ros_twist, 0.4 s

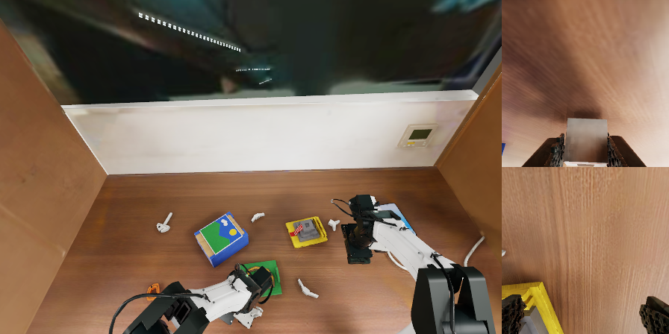R 319 -242 87, 17 0 -99, -99 0 -17, 74. L 173 193 23, 22 46 -86, -90 45 1, 23. Camera -49 68 882, 69 2 -72, 0 -100 -3

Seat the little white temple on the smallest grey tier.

right_twist: {linear: {x: 0.000, y: 0.000, z: 0.000}, angular: {x: 0.00, y: 0.00, z: 0.00}}
right_gripper: {position: 0.074}
left_twist: {linear: {x: 0.062, y: -0.082, z: 0.090}, angular: {x: -0.48, y: 0.07, z: 0.14}}
left_gripper: {position: 0.012}
